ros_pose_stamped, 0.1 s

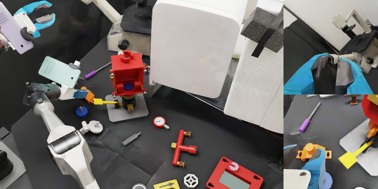R 398 196 79, 75 6 -65, 7 -100 0, 41. L 427 295 411, 100 -9 -5, -9 -67 -74, 22. Camera -191 -482 1119, 53 34 -78, 54 -84 0
right_pose: {position: {x: 0.3978, y: 0.1956, z: 0.0793}, orientation: {x: -0.909, y: -0.034, z: -0.415, w: 0.015}}
right_gripper: {position: 0.0414}
left_pose: {position: {x: 0.4269, y: 0.2951, z: 0.4113}, orientation: {x: -0.647, y: 0.322, z: -0.643, w: 0.252}}
left_gripper: {position: 0.0220}

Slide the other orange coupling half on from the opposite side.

right_pose: {position: {x: 0.3990, y: 0.1953, z: 0.0805}, orientation: {x: -0.907, y: -0.035, z: -0.419, w: 0.015}}
right_gripper: {position: 0.0421}
left_pose: {position: {x: 0.4269, y: 0.2951, z: 0.4112}, orientation: {x: -0.647, y: 0.322, z: -0.644, w: 0.252}}
left_gripper: {position: 0.0227}
